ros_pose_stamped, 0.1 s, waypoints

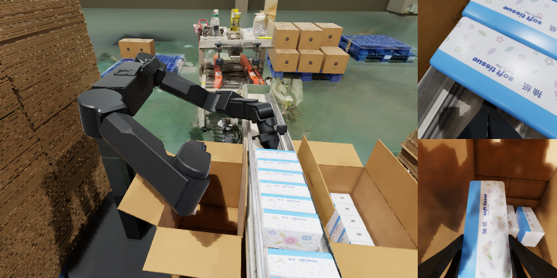R 249 -157 264, -9 -18 -98, 99 3 -10, 55. L 546 -91 394, 31 -56 -77, -87 -49 0, 0. Camera 386 -788 933, -9 82 -56, 99 11 0
right_pose: {position: {x: 0.2492, y: -0.1574, z: 0.2638}, orientation: {x: 0.689, y: 0.718, z: -0.099, w: 0.031}}
right_gripper: {position: 0.0554}
left_pose: {position: {x: 0.5465, y: -0.0912, z: 0.3937}, orientation: {x: 0.811, y: -0.476, z: 0.292, w: 0.174}}
left_gripper: {position: 0.0000}

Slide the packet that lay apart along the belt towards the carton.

right_pose: {position: {x: 0.2444, y: -0.1715, z: 0.1861}, orientation: {x: 0.677, y: 0.691, z: -0.208, w: 0.146}}
right_gripper: {position: 0.0153}
left_pose: {position: {x: 0.5477, y: -0.1217, z: 0.3912}, orientation: {x: 0.813, y: -0.476, z: 0.289, w: 0.170}}
